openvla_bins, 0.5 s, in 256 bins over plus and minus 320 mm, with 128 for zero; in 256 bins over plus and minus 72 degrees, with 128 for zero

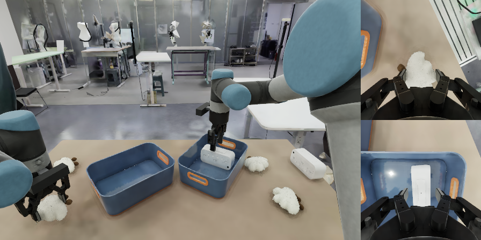R 149 100 825, 0 91 42, 55 -36 76, 62. L -387 261 595, 0 91 42, -51 36 -78, 63. Camera 554, 0 -90 -43

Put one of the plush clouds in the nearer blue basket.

165 122 119 128 148 137 216 138 93 122 128 122 125 160
